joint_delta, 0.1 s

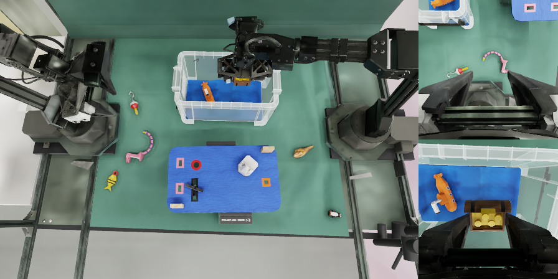R joints -10 12 -2 -12 78 80, 120 -57 164, 21 0 -98, 2 -100 1, 50. L joints -15 -45 28 6 83 -14, -34 274 312, 0 -43 -91, -100 -1 0, 52. Camera -302 24 873, 30 2 -95, 2 -100 -1

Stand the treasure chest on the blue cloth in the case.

R499513473504509506457 L500500500500500500501
